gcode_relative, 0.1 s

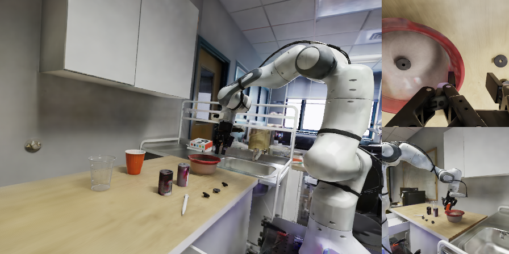R 474 -169 284, -1 32 -95, -91 39 14, 46. Camera 85 741 464, 54 -84 -6, -83 -54 9

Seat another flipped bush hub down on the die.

G91 G1 X-13.7 Y11.0 Z-17.9 A1.8 B-2.0 C3.8 S46.0
